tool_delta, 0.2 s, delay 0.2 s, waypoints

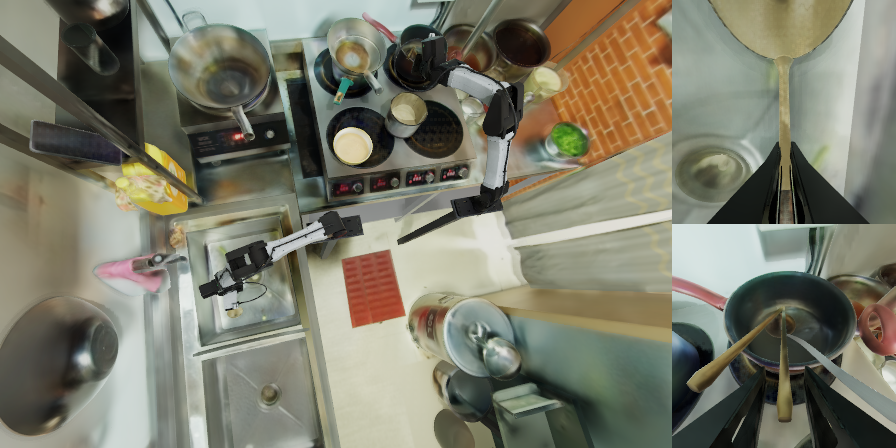R 433 819 884, 11 57 81, 99 -2 -12, 41. L -365 1266 -23, -12 97 -19, -97 -16 -18, 11. Camera 1288, 9 97 23, 100 -9 0

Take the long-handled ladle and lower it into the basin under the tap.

R501500500501500500459 L500500500500499500529
